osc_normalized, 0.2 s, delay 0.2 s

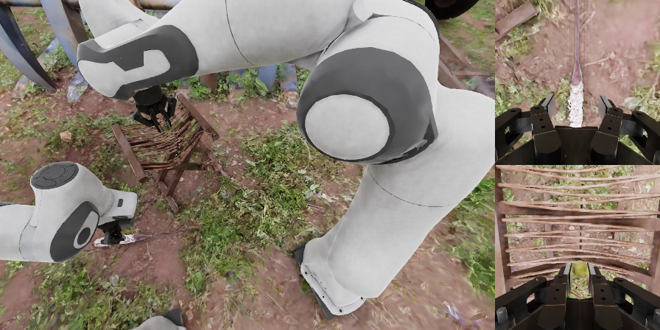R 520 61 342, -1 -1 -100, 26 -97 0, 18. L 328 286 159, 5 12 -99, -96 28 -1, 54. Camera -1 -1 802, 51 -22 -83, -40 -92 0

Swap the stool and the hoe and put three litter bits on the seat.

[0.002, -0.001, -0.065, 0.000, 0.000, 0.000, 1.00, -0.027, -0.098, -0.132, -0.083, 0.020, 0.004, -0.05]
